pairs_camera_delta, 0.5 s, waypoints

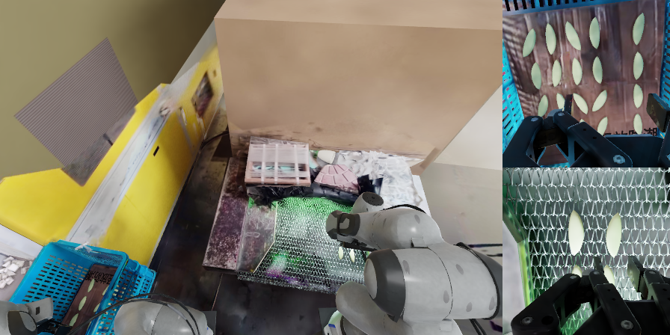R 415 333 1068, 2 68 74, -98 -12 13, 32. L -702 585 898, 4 60 80, -96 -20 20, 78. Camera 1129, -3 -62 -79

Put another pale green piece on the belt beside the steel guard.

R: position x=+21 y=-63 z=-42 rotation rx=-0.3 ry=-0.2 rz=+0.2 | L: position x=-44 y=+66 z=+14 rotation rx=-2.7 ry=+1.5 rz=+3.4 grip=+1
